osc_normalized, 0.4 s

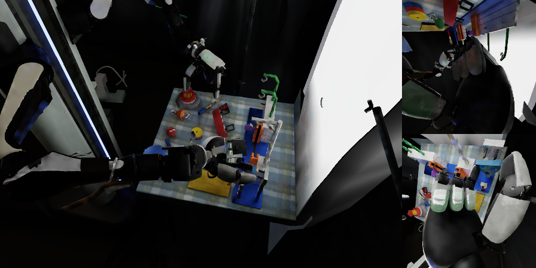R 560 -198 180, 78 -31 -54, 4 -84 54, 44, tips 49 112 70, 59 49 82, 27 85 -4, 45 78 -12, 57 81 -32. L 355 142 119, -13 -92 -36, 99 -15 5, 95, tips 30 -134 75, 36 -13 85, 18 -76 6, 34 -76 -8, 48 -75 -21. Camera 505 -573 815, -13 59 -79, 98 21 0

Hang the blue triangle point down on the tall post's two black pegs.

[0.009, 0.002, 0.001, 0.000, 0.000, 0.000, 0.40, 0.000, 0.000, 0.000, 0.000, 0.000, 0.000, 0.000, 0.000, 0.000, 0.000, 0.000, 0.000, 0.000, 0.000, 0.000, 0.000, 0.000, 0.000, 0.000, 0.000, 0.000, -1.00, 0.000, 0.000, 0.000, 0.000, 0.000, 0.000, 0.000, 0.000, 0.000, 0.000, 0.000, 0.000, 0.000, 0.000, 0.000]
